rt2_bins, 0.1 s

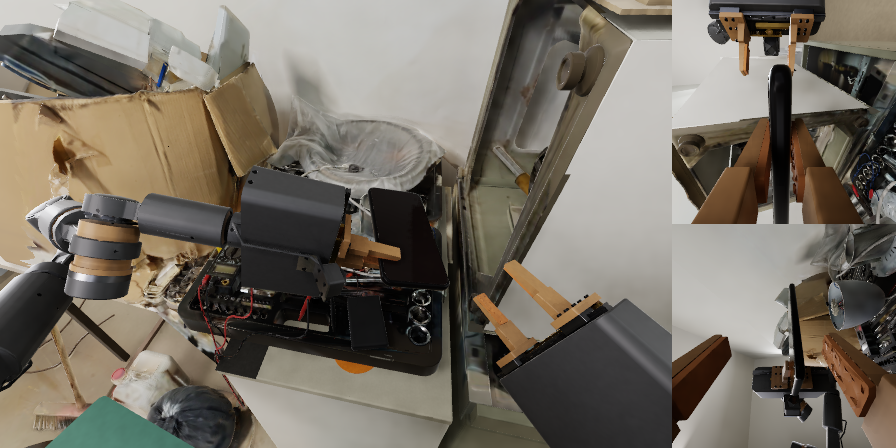R 374 -36 232, 61 77 18, -5 26 -96, 49. L 365 81 246, 32 -91 -27, -6 26 -96, 8. Base. Head 24 44. Camera 141 23 506, 66 34 -67, 39 -92 -7

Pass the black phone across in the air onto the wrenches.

0 128 128 128 128 128 128 78 128 129 129 128 128 128 255 128 128 128 128 128
